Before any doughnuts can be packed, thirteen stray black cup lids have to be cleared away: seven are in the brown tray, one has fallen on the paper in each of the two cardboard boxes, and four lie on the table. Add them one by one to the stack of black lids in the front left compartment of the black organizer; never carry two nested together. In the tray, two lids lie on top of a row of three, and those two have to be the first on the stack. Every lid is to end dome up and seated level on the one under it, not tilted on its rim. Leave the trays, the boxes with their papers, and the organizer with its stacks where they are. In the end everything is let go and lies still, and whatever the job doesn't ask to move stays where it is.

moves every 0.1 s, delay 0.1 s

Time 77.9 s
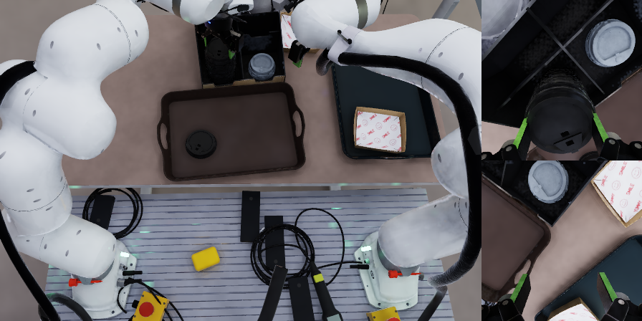C568 R549726421500600500569500573087e602635315 L488736433500600500585499448075e425643334

L500505500501500500512
L500502500500500500512
L500499500500500500505
L500488500
L500479500
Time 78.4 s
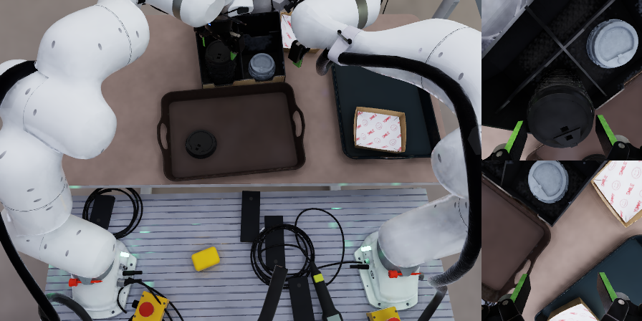C568 R549726421500600500569500573087e602635315 L488737434500600500585500447087e425643333

L497477488
L495482477499502500500
L490503458500505500500
L486516447500506500500
L484527437500507499500
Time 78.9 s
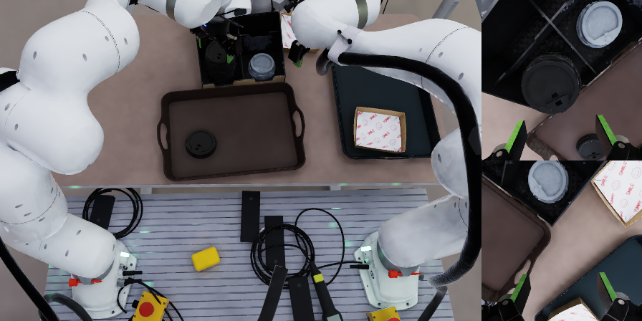C568 R549726421500600500569500573087e602635315 L486731422499600500582500443087e421638324

L484527437501509499500
L484526437501509499500
L484527437501509499500
L485525441500508499500
L485523445500506499500
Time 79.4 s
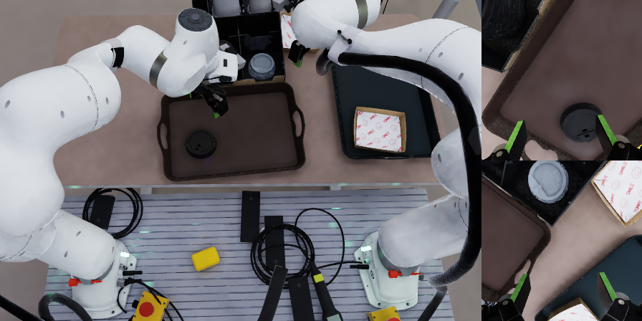C568 R549726421500600500569500573087e602635315 L478745389499600500572501430087e413631301

L490517460500504499500
L493511472
L497505488
L500502496
hold
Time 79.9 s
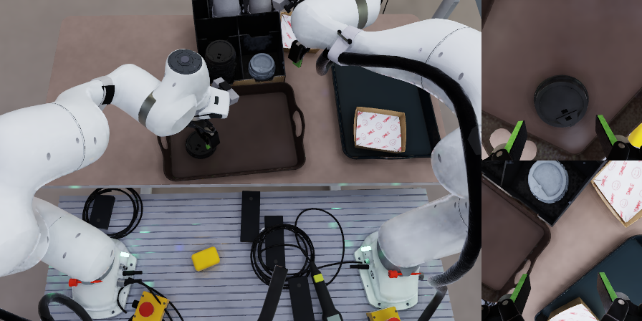C568 R549726421500600500569500573087e602635315 L474752373500600500568500427087e408630290

hold
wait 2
L501509500500501499500
L501518499
L500526498
L501526499
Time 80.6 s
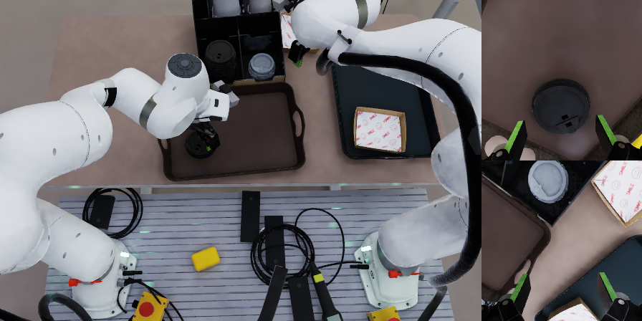C568 R549726421500600500569500573087e602635315 L474757373500600500568500426087e410630292

L501519500
L500514501
L499505501501500501480
L499500500501500501480
L499498500500500500482
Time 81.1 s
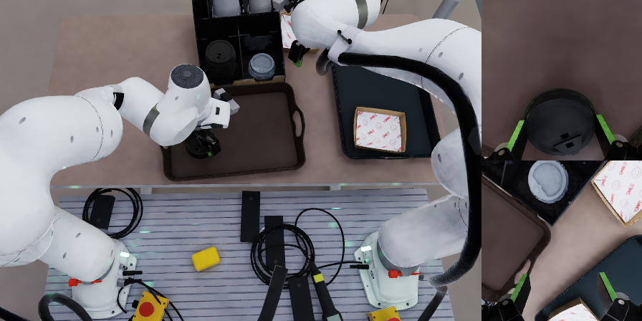C568 R549726421500600500569500573087e602635315 L475764373500600500568500426080e412631297

L499499500500500500491
L499499500500500500492
L499499499500501500491
hold
hold
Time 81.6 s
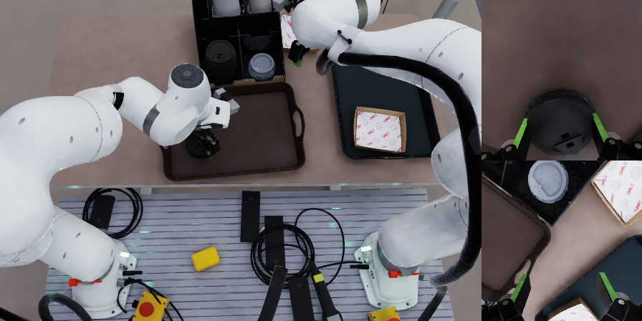C568 R549726421500600500569500573087e602635315 L475764373500600500567500426075e412630297

hold
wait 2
L500491500
L500482500
L501465504
L501456507
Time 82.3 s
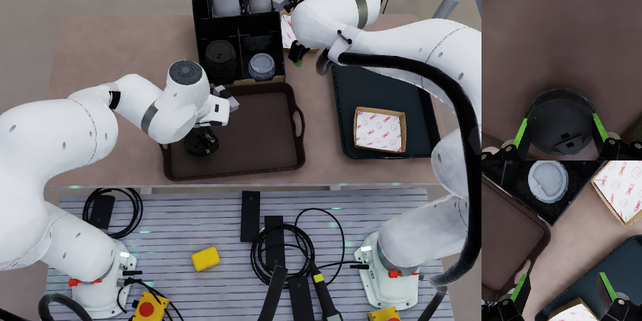C568 R549726421500600500569500573087e602635315 L475758373501600500567500426075e411630294

L503457523499499500490
L504465536499498501490
L506476554
L508480562500498501490
L509480564
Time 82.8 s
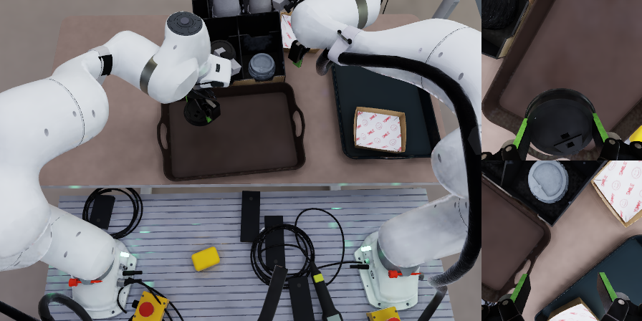C568 R549726421500600500569500573087e602635315 L476740390501600500569500428075e411631297

L508479562500498501490
L508480557
L507482554499499501490
L504487540
L503491529
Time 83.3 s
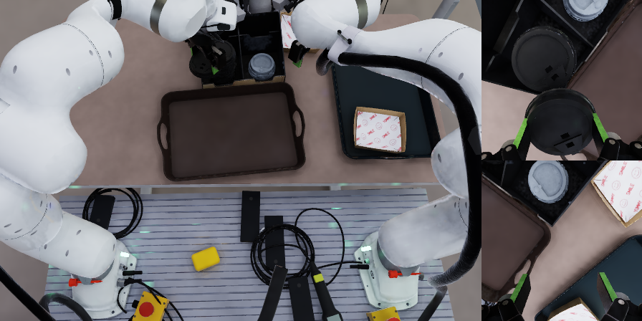C568 R549726421500600500569500573087e602635315 L479729420501600500571499430075e418635318

L502497512
L500500504
hold
hold
hold
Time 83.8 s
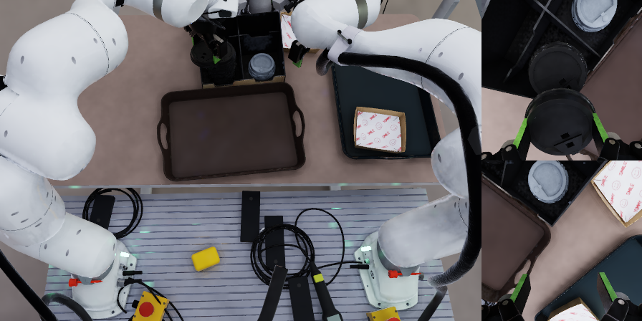C568 R549726421500600500569500573087e602635315 L480728425501600499571499430075e420637323

hold
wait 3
L510502510500499500490
L521505520
L526510524500499500490
L522512520
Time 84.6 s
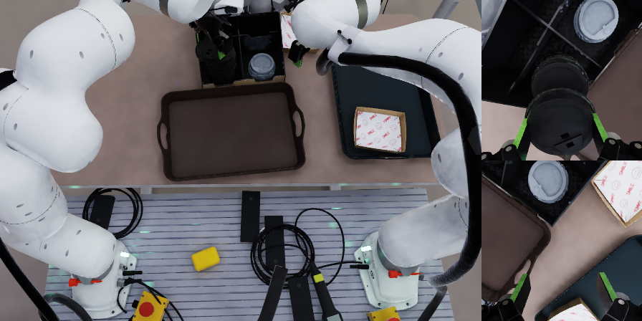C568 R549726421500600500569500573087e602635315 L485730430501600500572500430075e422639327

L510510510
L503510503
L500510499
L501509500
L500506501500499500514
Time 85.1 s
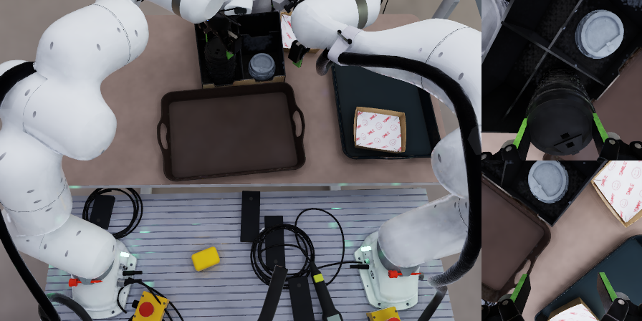C568 R549726421500600500569500573087e602635315 L488735434501600500572500431075e425643334

L500505501500499500512
L500502501500500500512
L501500500500500500505
L501490500
L501480500
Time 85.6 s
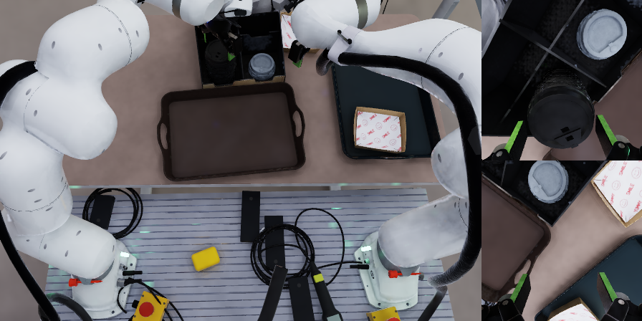C568 R549726421500600500569500573087e602635315 L488736434501600500573500431087e425643333

L494466493
L488460486
L485470483
L485483484
L492499491
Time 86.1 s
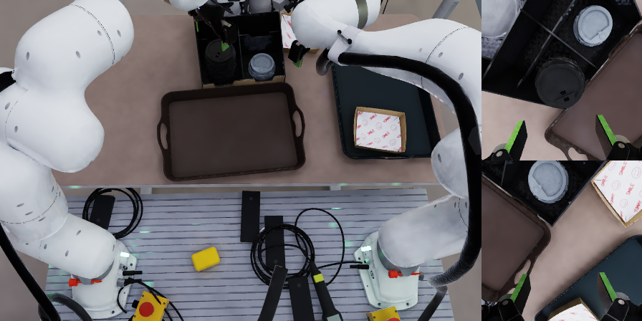C568 R549726421500600500569500573087e602635315 L484720429500600500573500432087e422639327

L498500497
hold
hold
hold
hold
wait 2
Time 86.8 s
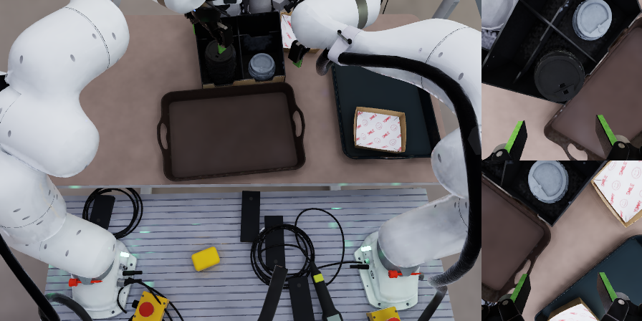C568 R549726421500600500569500573087e602635315 L482720428500600500573500431087e420637324

hold
hold
hold
hold
hold
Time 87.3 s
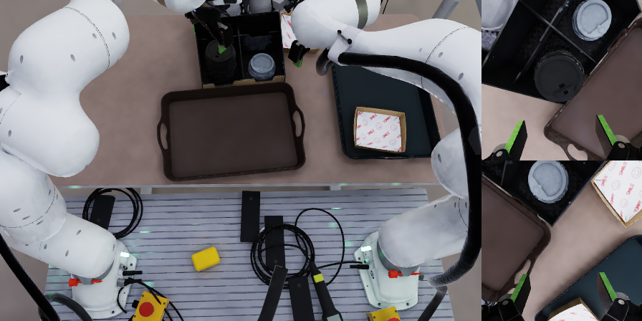C568 R549726421500600500569500573087e602635315 L482720428501600500573500431087e421637325

hold
hold
hold
hold
hold
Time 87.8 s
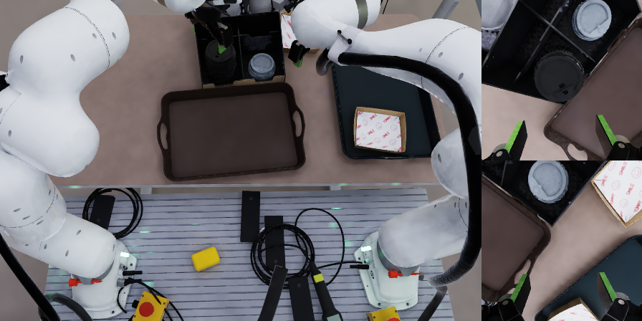C568 R549726421500600500569500573087e602635315 L482720428501600500573500431087e421637325

done
